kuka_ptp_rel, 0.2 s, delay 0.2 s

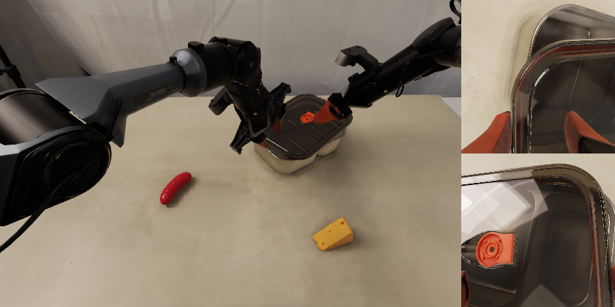R joints -6 126 -99 41 59 -66, 496 -235 123, 31 51 -80, 68 -71 -19, 103. L joints -37 133 -118 -7 54 -80, 427 -82 112, 28 -34 -90, 63 -64 44, 39. Camera 6 -1 476, 71 0 -71, -1 -100 -1

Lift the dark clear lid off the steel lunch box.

R: PTP_REL {A1 2.86, A2 -6.04, A3 9.79, A4 2.76, A5 -2.80, A6 -0.21}
L: PTP_REL {A1 -0.35, A2 -7.96, A3 12.78, A4 -0.09, A5 -3.62, A6 0.27}
L: GRIP(38.1)
